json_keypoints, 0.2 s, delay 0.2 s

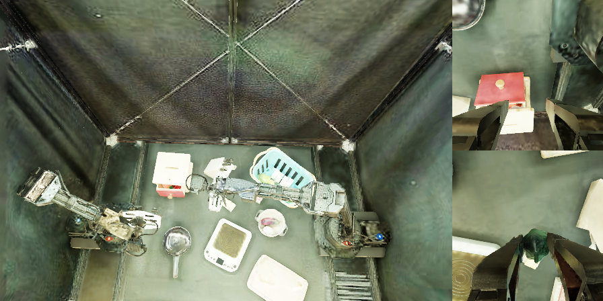R 117 67 140, 9 34 -94, 98 -17 4, 28. L 46 318 165, 50 4 -86, 5 100 7, 46. Camera -210 6 1259, 43 1 -90, 3 -100 0
{"right": {"points": [106.0, 26.5, 252.8, 93.7, 70.9, 139.5, 140.9, 62.8, 141.3]}, "left": {"points": [-14.6, 313.6, 268.8, 47.6, 350.7, 167.6, 44.0, 285.2, 162.7]}}

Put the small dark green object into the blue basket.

{"right": {"points": [122.7, -25.6, 275.7, 119.4, 8.7, 160.3, 139.3, 7.9, 161.3]}, "left": {"points": [-14.5, 313.6, 268.8, 47.6, 350.6, 167.6, 44.0, 285.3, 162.7]}}
